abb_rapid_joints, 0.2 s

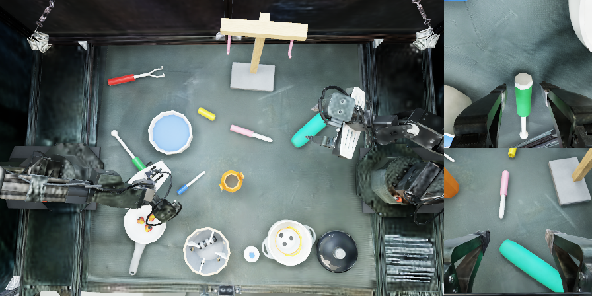R joints -39 -34 52 -153 -37 140, 135 -207 163, 16 62 -76, 97 -25 0, 64. L joints -8 2 44 12 56 33, 11 237 17, 20 17 -97, -65 76 0, 38. Camera -3 -5 843, 11 3 -99, 1 -100 -3
T_ROB_R: MoveAbsJ [-39.5,-34.4,52.1,-153.5,-37.3,140.1], vmax, fine, tool0;
T_ROB_R: g_MoveTo 64.2;
T_ROB_L: MoveAbsJ [-8.4,1.8,44.0,12.0,56.4,32.7], vmax, fine, tool0;
T_ROB_L: g_MoveTo 38.5;

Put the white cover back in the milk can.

T_ROB_R: g_MoveTo 65.2;
T_ROB_L: MoveAbsJ [-8.5,0.0,42.8,11.6,59.4,33.4], vmax, fine, tool0;
